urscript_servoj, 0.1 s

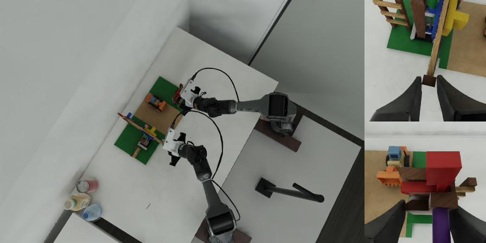R joints 25 108 -69 -49 22 66, 460 -154 100, 67 -1 -74, -2 -100 0, 49. L joints -42 108 -85 28 55 -66, 387 68 135, 50 10 -86, 18 -98 0, 18. Camera 291 131 1440, 8 -14 -99, -86 -50 0
servoj([0.4337, 1.8774, -1.1973, -0.8493, 0.3805, 1.1482]) # right
rq_move(113) # right
servoj([-0.7400, 1.8813, -1.4883, 0.4936, 0.9560, -1.1573]) # left
rq_move(202) # left

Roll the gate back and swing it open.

servoj([0.4456, 1.8483, -1.1578, -0.8622, 0.3871, 1.1640]) # right
rq_move(130) # right
rq_move(204) # left
